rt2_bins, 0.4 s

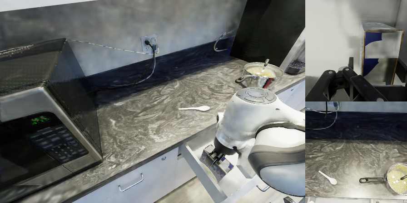R 422 168 -71, 1 0 -100, -5 100 0, 67. Camera 327 460 464, 69 -29 -66, -46 -88 -9

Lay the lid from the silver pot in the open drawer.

0 132 118 190 128 128 121 116
